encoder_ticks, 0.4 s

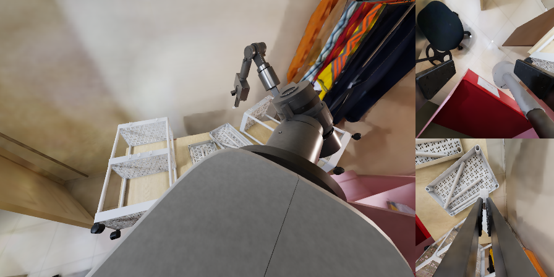R joints 131 -22 -88 -74 58 123 -59, 344 -777 276, 4 2 -100, 65 -76 1, 4. L joints -126 -85 108 -112 -23 140 -31, 489 420 279, 5 -1 -100, 1 -100 1, 94. Torso joints 400. Base. Head -53 52. Camera 36 -49 843, 39 -51 -77, -80 -60 0
3544,1794,1042,1204,2704,3453,1381,4,615,1085,3274,778,1785,3642,1695,94,400,0,0,2048,1441,2634

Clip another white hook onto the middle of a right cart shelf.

3157,1913,1272,1178,2861,3326,1539,0,615,1085,3274,778,1785,3642,1695,94,400,0,0,2043,1442,2635
